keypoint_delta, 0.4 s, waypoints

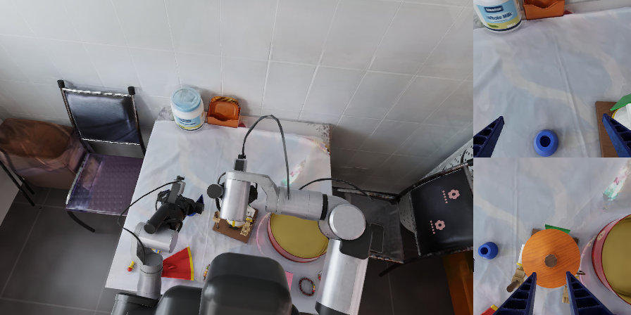R 32 942 393, 5 89 46, 99 0 -11, 33. L -158 1042 434, 24 57 79, 96 0 -29, 103. Camera 1264, 2 87 49, 100 -2 0

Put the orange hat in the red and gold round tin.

R502530515504499500495499501
